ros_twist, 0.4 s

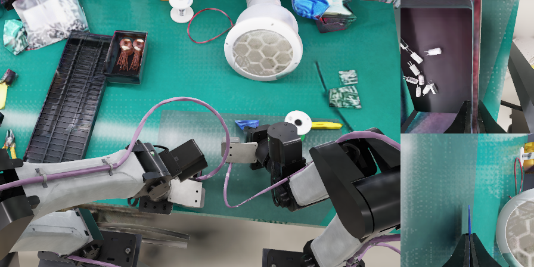R 307 -85 39, 73 42 -55, 56 9 82, 0. L 132 103 40, 13 4 -99, -99 -1 -13, 4. Camera -69 -7 840, 41 4 -91, 10 -99 0

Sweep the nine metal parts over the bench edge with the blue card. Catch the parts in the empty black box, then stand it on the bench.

right_twist: {linear: {x: -0.001, y: 0.000, z: -0.002}, angular: {x: 0.00, y: 0.01, z: 0.00}}
right_gripper: {position: 0.000}
left_twist: {linear: {x: -0.002, y: 0.001, z: 0.000}, angular: {x: 0.00, y: 0.00, z: 0.00}}
left_gripper: {position: 0.000}
